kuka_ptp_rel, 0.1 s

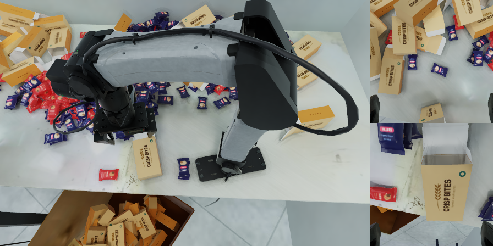R joints 66 91 74 -74 -8 64, 91 -143 133, -13 5 -99, 3 -100 -5, 89. L joints 13 76 98 -83 7 11, 277 441 315, 49 -1 -87, 0 -100 1, 98. Camera -121 -246 599, 43 -7 -90, -18 -98 -1

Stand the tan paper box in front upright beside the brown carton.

R: PTP_REL {A1 0.23, A2 0.17, A3 -0.54, A4 0.48, A5 0.01, A6 -0.09}
R: GRIP(88.0)
